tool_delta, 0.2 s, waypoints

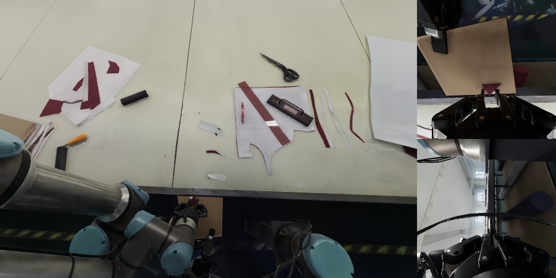R 4 800 -93, 33 0 94, 1 100 0, 5. L -79 779 25, 3 87 48, -100 0 7, 29. Camera 794, -1 92 39, 100 1 0

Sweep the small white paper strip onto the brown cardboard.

R500501500500501500495 L456474491505496508499
